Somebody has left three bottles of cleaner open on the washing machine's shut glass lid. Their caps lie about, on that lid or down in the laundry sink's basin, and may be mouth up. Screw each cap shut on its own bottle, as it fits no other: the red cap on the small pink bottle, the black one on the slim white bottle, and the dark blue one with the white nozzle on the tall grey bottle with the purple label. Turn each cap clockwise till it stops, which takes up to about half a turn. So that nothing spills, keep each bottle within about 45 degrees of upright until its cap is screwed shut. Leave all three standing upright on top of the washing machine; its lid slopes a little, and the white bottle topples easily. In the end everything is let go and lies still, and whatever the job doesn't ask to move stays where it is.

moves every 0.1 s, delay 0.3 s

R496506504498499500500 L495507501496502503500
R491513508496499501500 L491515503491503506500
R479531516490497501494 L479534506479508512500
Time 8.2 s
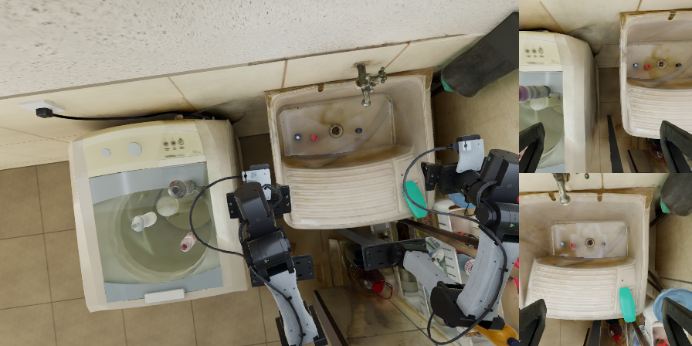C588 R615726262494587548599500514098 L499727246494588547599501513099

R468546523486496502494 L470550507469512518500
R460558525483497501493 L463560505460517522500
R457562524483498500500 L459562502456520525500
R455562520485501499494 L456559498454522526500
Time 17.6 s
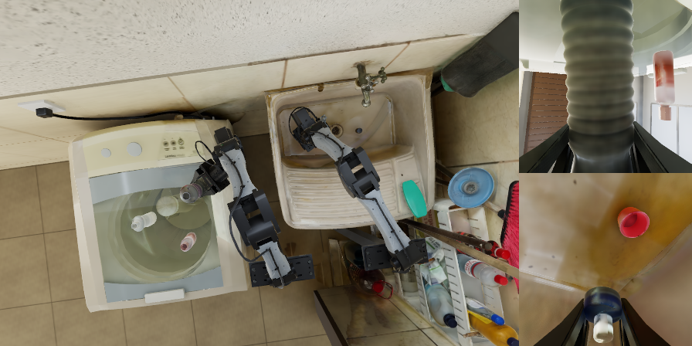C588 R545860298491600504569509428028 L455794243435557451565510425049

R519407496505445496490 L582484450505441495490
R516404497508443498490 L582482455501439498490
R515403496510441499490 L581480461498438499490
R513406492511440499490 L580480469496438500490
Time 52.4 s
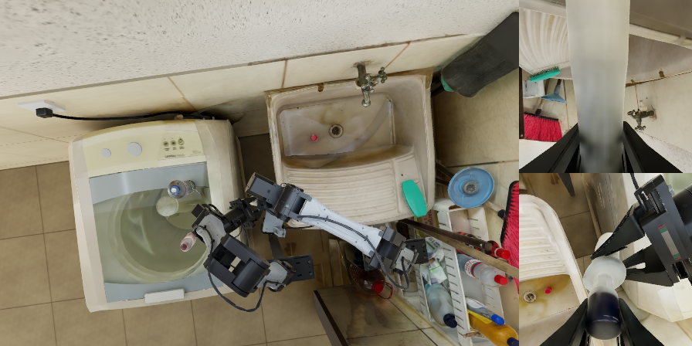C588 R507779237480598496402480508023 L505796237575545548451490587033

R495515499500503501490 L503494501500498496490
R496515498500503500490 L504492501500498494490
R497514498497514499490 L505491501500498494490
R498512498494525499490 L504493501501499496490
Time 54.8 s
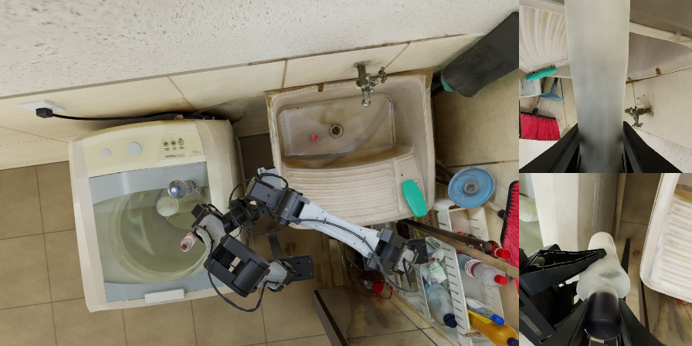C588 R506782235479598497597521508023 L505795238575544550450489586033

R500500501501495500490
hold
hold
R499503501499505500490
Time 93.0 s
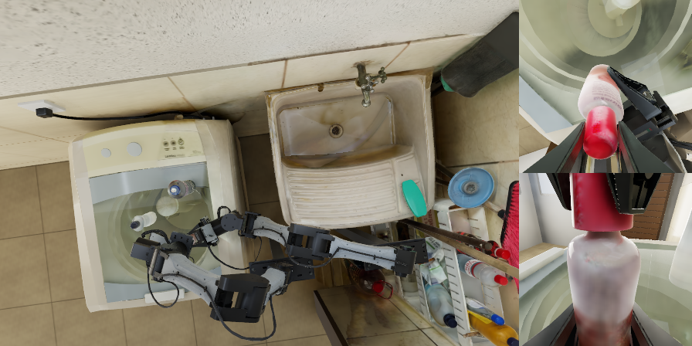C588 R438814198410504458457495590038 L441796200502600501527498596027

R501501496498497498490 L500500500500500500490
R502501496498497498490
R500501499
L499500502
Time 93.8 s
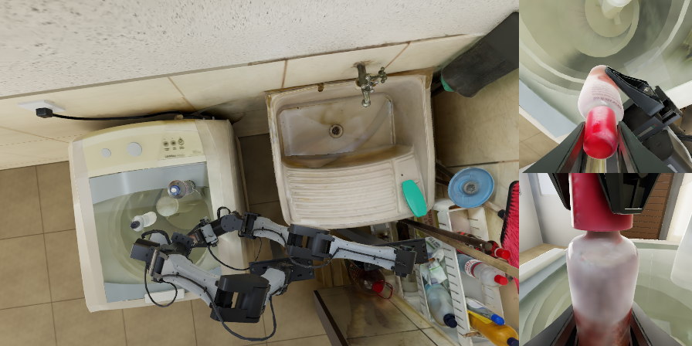C588 R438814198410503457457496590037 L441796199502600501536498593028

L499500502501501501510
R498500504499503499490
R498500506499504500490
R498500505500504500490
R498500506500504500490 L502495500
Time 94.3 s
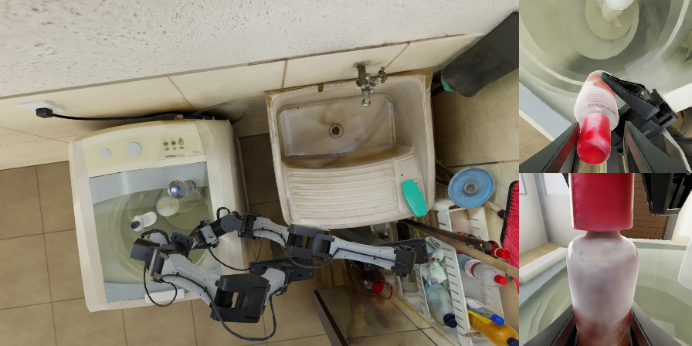C588 R438814196411504454454496589037 L440796199501600501537499593039

R498500505500503500490 L502489500
R499500504500503500540 L502474499
R499500504499503500540 L502459498
R499500503500502500540 L502452497
R500500503500501500523 L504453495
R501500502500500500518 L508468494
R501500501500500500508 L511482493498499496500
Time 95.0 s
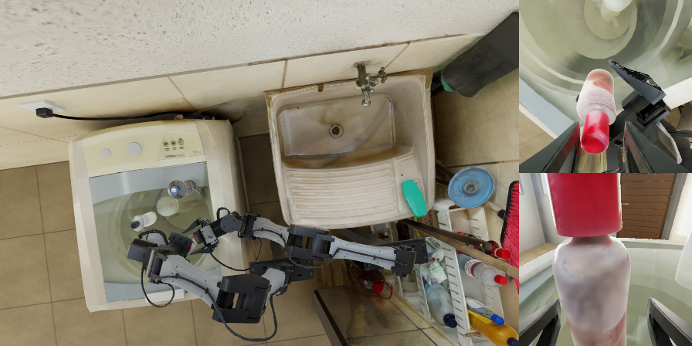C588 R438814197410504456456496590079 L438788200499600503538498593039

R507499504 L510491494498499496500
R512498507 L507493494498499497500
R525492514 L503493495
R533481519 L501493495
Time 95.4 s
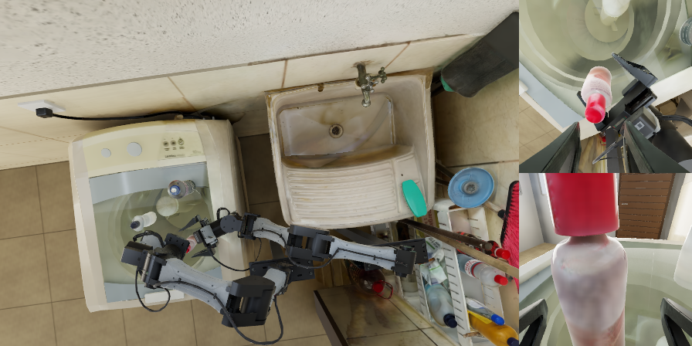C588 R438815197410504456456497590096 L439782200501600503538497592039

R539477525 L501493495
R540474527500499504500 L501494496
R531473520500498505500 L501496497
R521472511501497506500 L501497498
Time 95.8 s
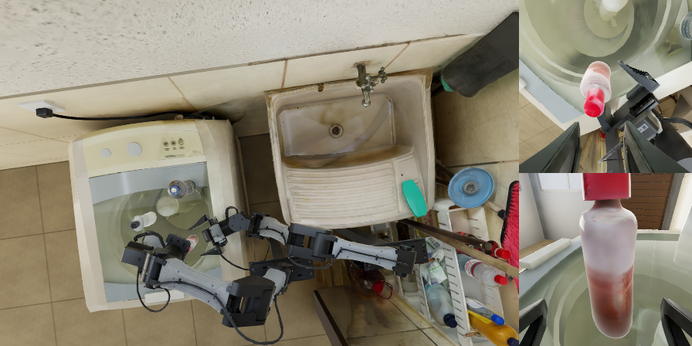C588 R448817200410508458457499590096 L440781200502600502538497592039

R509474503501497507500 L499498498
R503477498501497506500 L499499498
R501481497500497505500 L499499499
R500485498500497503500
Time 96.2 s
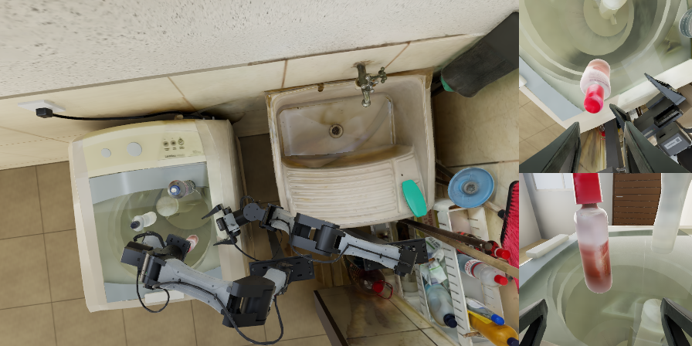C588 R457814207409507459459499591096 L441781200503600502538497592039

R500485498500497503500
R500486498500498502500
R499487499
R499490500
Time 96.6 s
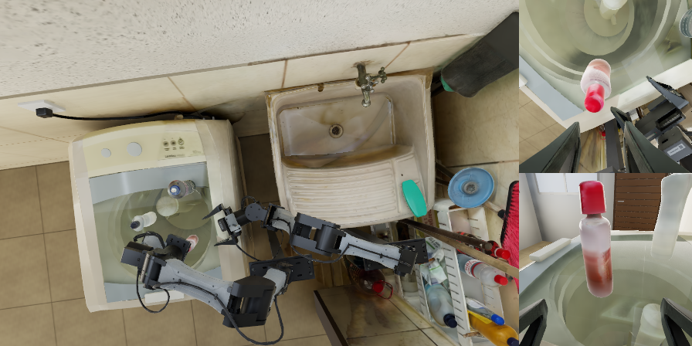C588 R457813207409506458458498591096 L440780199502600502538498592039

R499495500
hold
R501503501
R501503501
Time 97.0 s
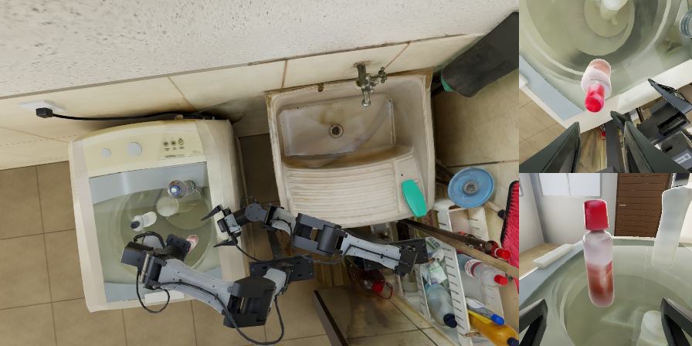C588 R457809206410503457457496590096 L440780199502600502538498592039

R501503501
R500503500
R500503500
R500503501
R500503501
R500503501
R500502500
R500502500
R500502500
R500502500
R500502500
R500502500
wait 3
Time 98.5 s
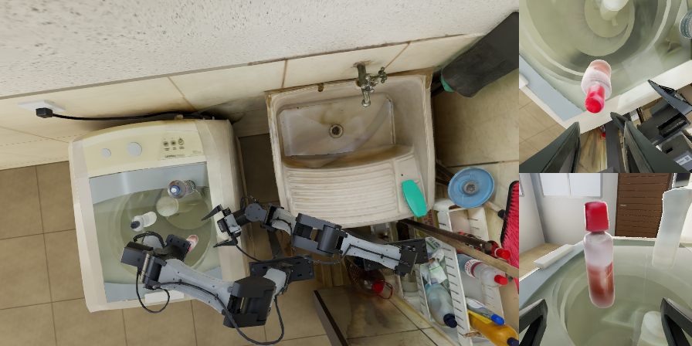C588 R457809206410504457457497590096 L440780199502600502538498592039

hold
hold
hold
hold
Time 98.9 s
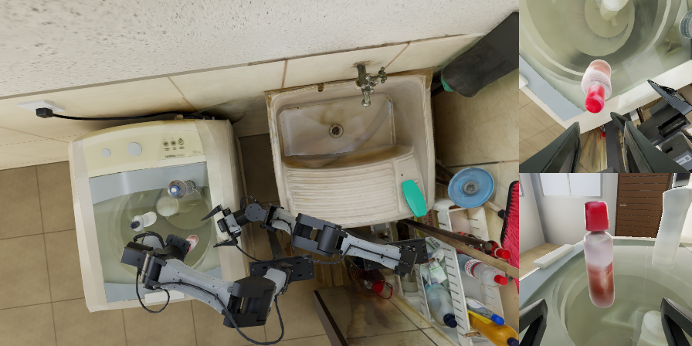C588 R457809206410504457457497590096 L440780199502600502538498592039

hold
hold
hold
hold
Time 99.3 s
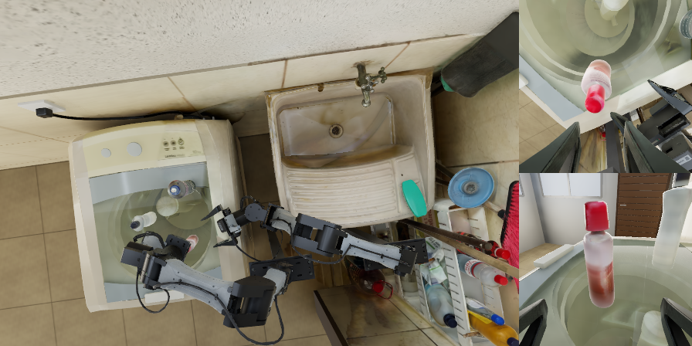C588 R457809206410504457457497590096 L440780199502600502538498592039

hold
hold
hold
hold
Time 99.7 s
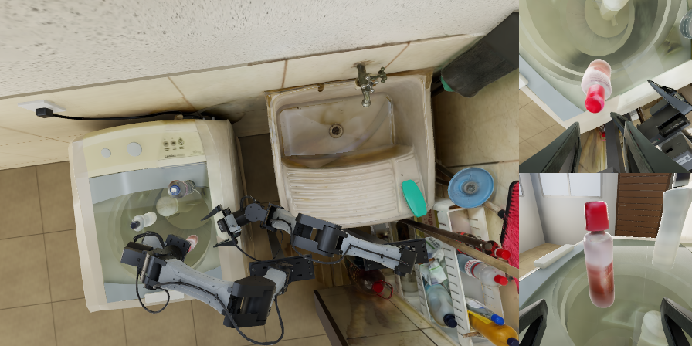C588 R457809206410504457457497590096 L440780199502600502538498592039

done
